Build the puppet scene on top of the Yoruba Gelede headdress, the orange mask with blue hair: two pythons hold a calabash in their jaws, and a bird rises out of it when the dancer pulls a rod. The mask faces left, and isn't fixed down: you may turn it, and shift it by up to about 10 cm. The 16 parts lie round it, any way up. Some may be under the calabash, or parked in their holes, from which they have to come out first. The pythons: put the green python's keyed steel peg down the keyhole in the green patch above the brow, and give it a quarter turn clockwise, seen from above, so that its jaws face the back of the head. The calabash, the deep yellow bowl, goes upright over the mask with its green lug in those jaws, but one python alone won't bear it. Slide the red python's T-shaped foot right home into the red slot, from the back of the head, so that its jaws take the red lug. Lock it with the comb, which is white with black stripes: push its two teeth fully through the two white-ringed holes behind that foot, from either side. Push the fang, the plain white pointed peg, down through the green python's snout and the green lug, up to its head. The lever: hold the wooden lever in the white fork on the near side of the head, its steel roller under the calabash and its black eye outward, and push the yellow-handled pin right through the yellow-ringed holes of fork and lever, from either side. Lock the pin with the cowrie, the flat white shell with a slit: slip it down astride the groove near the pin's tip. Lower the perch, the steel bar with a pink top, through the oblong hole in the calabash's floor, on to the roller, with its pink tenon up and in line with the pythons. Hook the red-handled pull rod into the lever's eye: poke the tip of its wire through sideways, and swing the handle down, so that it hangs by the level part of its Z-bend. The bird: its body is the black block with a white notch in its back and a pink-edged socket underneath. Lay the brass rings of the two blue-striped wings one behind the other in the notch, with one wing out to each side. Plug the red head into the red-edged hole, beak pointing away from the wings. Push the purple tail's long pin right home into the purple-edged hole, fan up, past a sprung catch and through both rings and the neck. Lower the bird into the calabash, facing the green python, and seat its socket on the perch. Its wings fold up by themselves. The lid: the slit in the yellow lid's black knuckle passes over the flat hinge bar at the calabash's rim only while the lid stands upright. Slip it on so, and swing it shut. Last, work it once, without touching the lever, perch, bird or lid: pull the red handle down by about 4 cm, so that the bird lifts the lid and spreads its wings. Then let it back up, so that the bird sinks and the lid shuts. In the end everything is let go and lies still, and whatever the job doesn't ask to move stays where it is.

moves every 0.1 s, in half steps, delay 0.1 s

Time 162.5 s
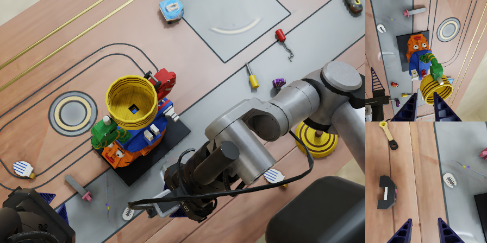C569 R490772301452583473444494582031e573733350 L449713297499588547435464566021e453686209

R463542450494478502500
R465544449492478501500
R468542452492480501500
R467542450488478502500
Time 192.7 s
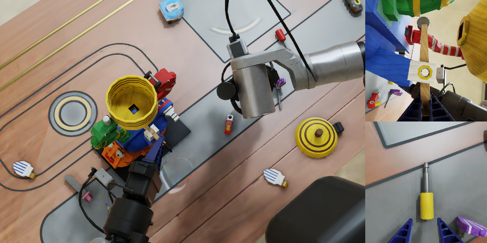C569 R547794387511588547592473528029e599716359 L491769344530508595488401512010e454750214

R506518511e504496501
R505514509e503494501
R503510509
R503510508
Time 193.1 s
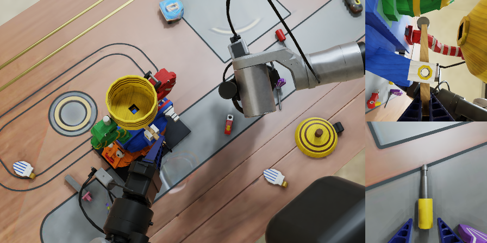C569 R548798389511588547592473529029e600717359 L491769344530508595488401512010e454750214

R503512508
R503514508
R501510504
R500506500500498500471
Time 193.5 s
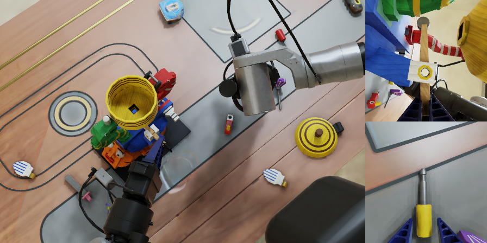C569 R548799390511588547592473528029e600717359 L491769344530508595488401512010e454750214

R500504500500498500471
R500502500500500500483
R502502499500500500485
R502502499500500500485
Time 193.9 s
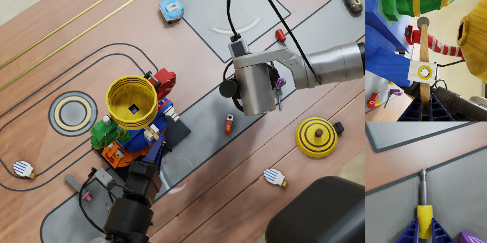C569 R548800390510588547592474529016e600717359 L491769344530508595488401512010e454750214

R502502499500500500485
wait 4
R500486500
R500470500
R490446497500490500490
R481432494498482501490
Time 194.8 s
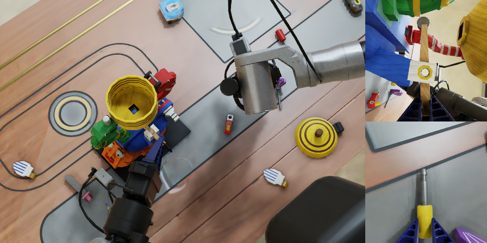C569 R548796390511588547592473530016e601716359 L491769344530508595488401512010e454750214

R471446489498472501490
R465464485498464501490
R465478479496462501490
R466478483496462501490
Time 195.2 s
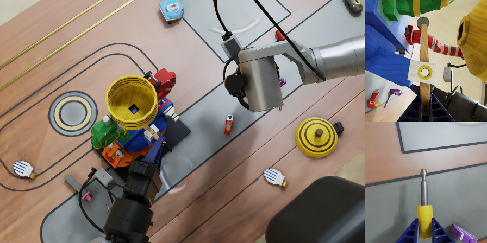C569 R543788387501589546583474549016e602711359 L491769344530508595488401512010e454750214

R466478483498462501490
R466478483501462502490
R465478481501462502490
R466480483501462502490
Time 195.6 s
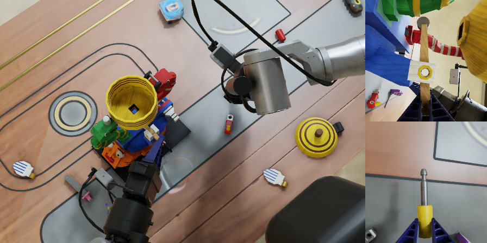C569 R537785383489590543566475570016e605709359 L491769344530508595488401512010e454750214

R466478483501462504490
R468480482504462505490
R466480483504462505490
R468480482506462504490
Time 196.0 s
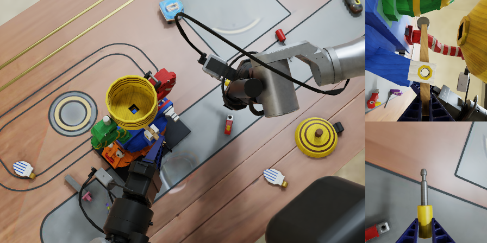C569 R530781380475589539545475586016e608707358 L491769344530508595488401512010e454750214

R470480481506462506490e516506498
R468482482508462505490e516508498
R468482482508464505490
R468480482508464505490
